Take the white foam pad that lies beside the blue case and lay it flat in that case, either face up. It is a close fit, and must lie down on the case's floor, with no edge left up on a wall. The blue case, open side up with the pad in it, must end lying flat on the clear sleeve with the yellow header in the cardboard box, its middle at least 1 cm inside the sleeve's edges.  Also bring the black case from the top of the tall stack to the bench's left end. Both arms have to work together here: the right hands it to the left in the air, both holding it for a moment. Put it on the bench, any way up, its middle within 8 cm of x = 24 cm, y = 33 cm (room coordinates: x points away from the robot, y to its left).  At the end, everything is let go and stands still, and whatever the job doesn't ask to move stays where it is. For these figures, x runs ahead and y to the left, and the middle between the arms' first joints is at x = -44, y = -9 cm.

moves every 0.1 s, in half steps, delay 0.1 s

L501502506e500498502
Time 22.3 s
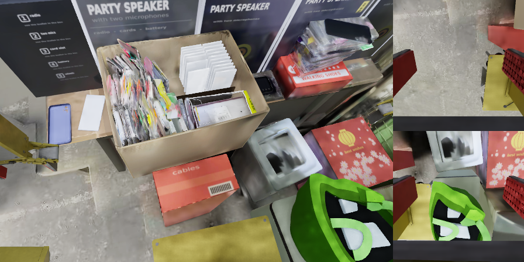C563 R642628328501600501597499523084e662599287 L430628285499600499598501520085e428598240

L501504527502498498500e499492506
L502508551504496499500e497486514
L502512572505496497500e496480520
L500516590507496497500e497474524
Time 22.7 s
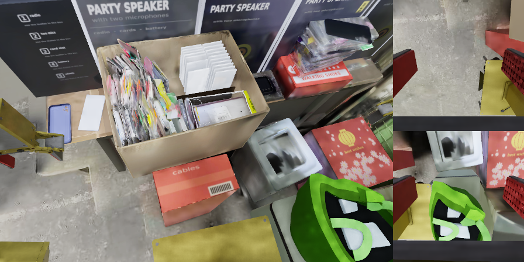C563 R642628328501600501597499523084e662599287 L431629293500600502598499521084e428596241

L494520601508494500500e499470526
L489522606508494500500e498466528
L482524609510494502500e498464528
L473526605511494504500e498464528
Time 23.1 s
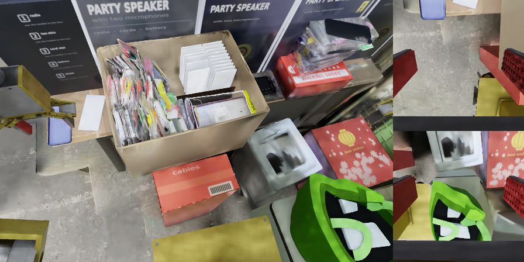C563 R642628328501600501597499523084e662599287 L430635319501599510597497525084e428589248

L466526595509494504500e497464526
L464524585509496504500e497464524
L463520572509496506500e498468520
L464516556507496506500e499472516
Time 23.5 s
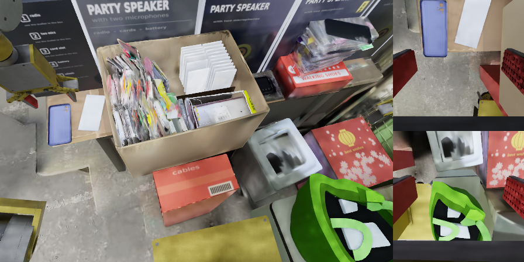C563 R642628328501600501597499523084e662599287 L424640336497599517596498526084e428583252

L469510541505496505500e500478512
L479504522e500486508
L491500506e499494504
L496498501
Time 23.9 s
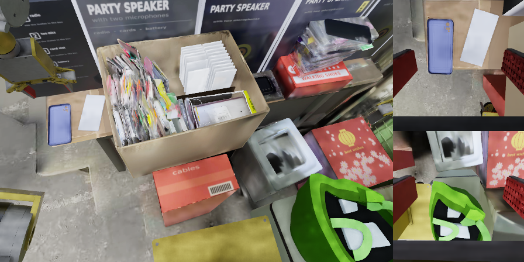C563 R642628328501600501597499523084e662599287 L419643344494598520596500528084e428580254

L496498499
L496498499
L496498499
L496500499
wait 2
L501508506502502500500e500504498
L506534522506508499500e503512495
L514564540510512500500e507518493
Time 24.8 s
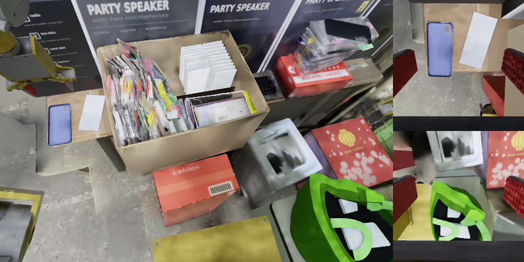C563 R642628328501600501597499523084e662599287 L420645347495597523597499525084e429581254

L519590547512516500500e514524491
L523604548514520501500e517528489
L523610546516520503500e517530487
L523606537516520503500e517530487
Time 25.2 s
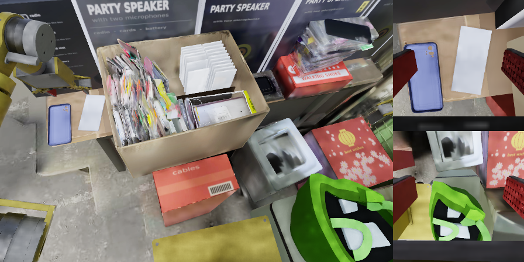C563 R642628328501600501597499523084e662599287 L423662357497594533599498513084e431585252

L520594524514518503500e515526489
L515574515509514504500e512520490
L509544506505508503500e509510496
L504516501e503506496
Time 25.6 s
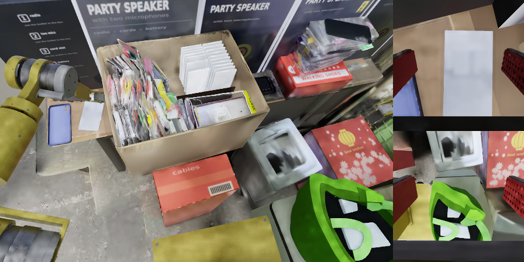C563 R642628328501600501597499523084e662599287 L427680362499591542600500501084e434590250

L502504498
hold
hold
hold
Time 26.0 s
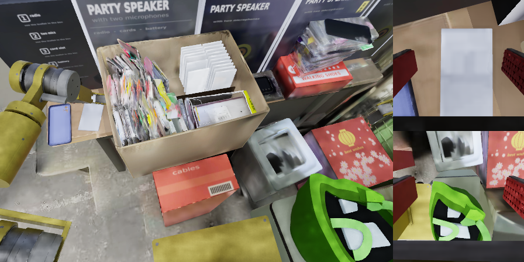C563 R642628328501600501597499523084e662599287 L428681362499590543600500501084e434591249

L500504500500500500493
L504506501500500500493
L506506501500500500494
L506506501
L504506501
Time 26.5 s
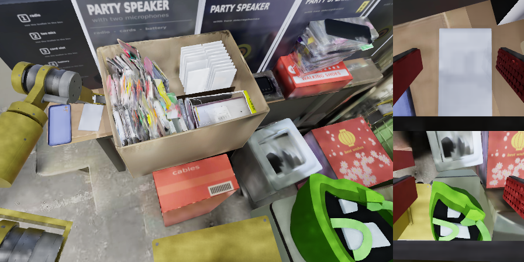C563 R642628328501600501597499523084e662599287 L428682363499590543600500500076e434591250

L504504501
L502504500
L502504500
L504504501
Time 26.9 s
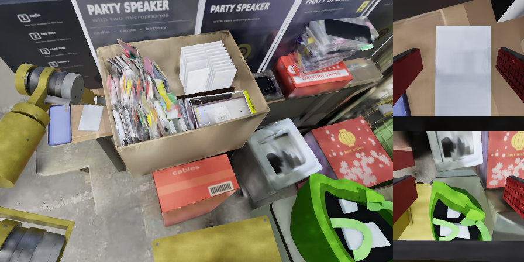C563 R642628328501600501597499523084e662599287 L429683362500591542600500500076e435591250

L504504501
L502504500
L502504500
L504504501
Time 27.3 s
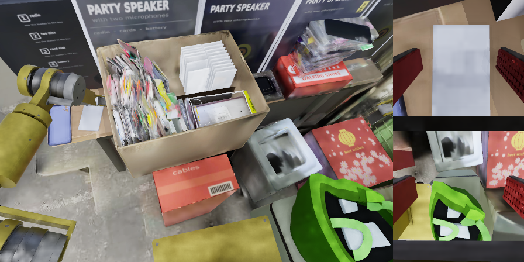C563 R642628328501600501597499523084e662599287 L429684363500591542600500500076e436591250

L504504501
L504504501
L504504501
hold
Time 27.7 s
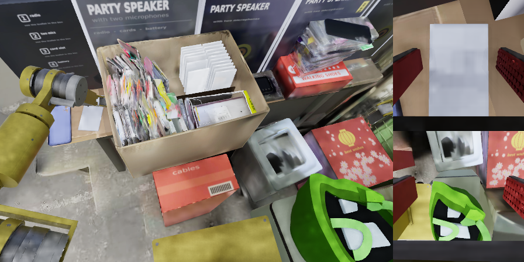C563 R642628328501600501597499523084e662599287 L430685363500591542600500500076e436591250

hold
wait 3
L500502500498502500500
L500504498
L500504500
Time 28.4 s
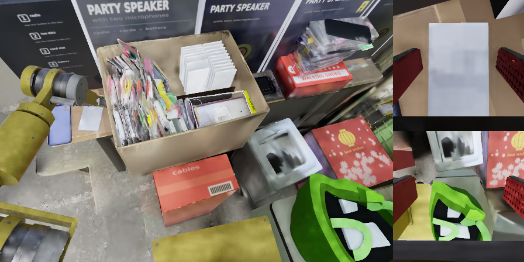C563 R642628328501600501597499523084e662599287 L430685363500591542600500500076e436590251

L500506500
L500506498
L500504498
L500506498
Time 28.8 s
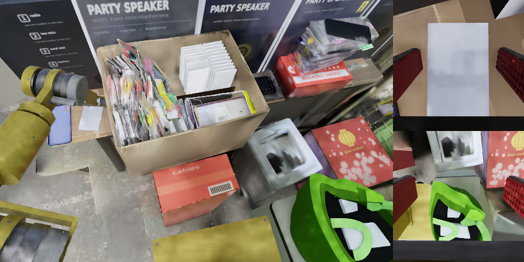C563 R642628328501600501597499523084e662599287 L430686363500591542600500500076e437590251

L498506500
L500506500
L500506498
L500504498
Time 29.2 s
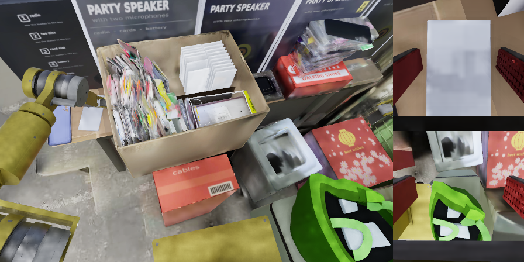C563 R642628328501600501597499523084e662599287 L430687363500591542600500500076e437589252

L500504500
L500506500
L500506498
L500500500
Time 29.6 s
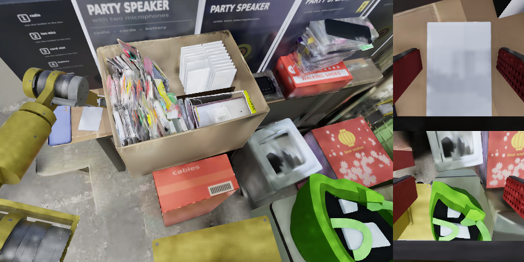C563 R642628328501600501597499523084e662599287 L430687363500591542600501500077e437589252

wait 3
L500502498500500500495
L500500500500500500495
L500500500500500500495
L500498498500500500495
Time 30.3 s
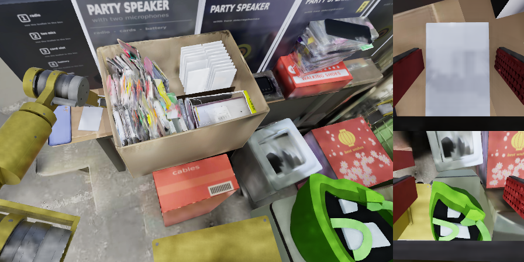C563 R642628328501600501597499523084e662599287 L430687363500591542600500499073e437589252

L498496498500500500495
L498500498500500500495
L500500500500500500495
L500500500500500500495
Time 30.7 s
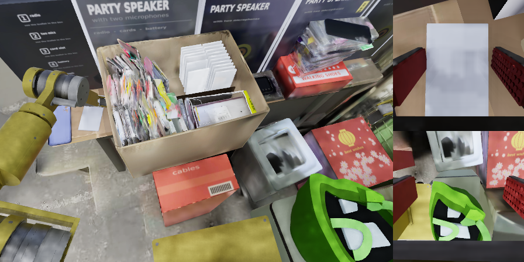C563 R642628328501600501597499523084e662599287 L431686363500590543600500500067e437590251

L500500500500500500495
L500502498500500500495
L500502500500500500495
L500500500500500500495
